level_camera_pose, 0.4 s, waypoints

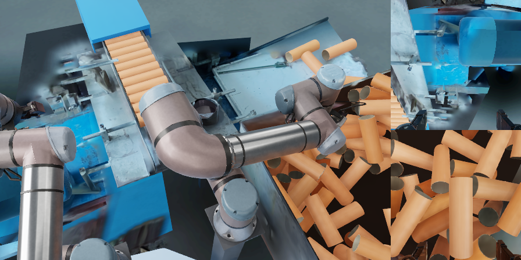R 386 1027 642, 2 100 -2, -65 0 -76, 87. L -487 792 551, -18 87 45, -92 1 -38, 88. Camera 1390, 0 84 55, 100 0 0
R596757411502600498435500424087 L378698388482587545408501462088

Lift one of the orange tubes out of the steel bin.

R595778410504600497436500424088
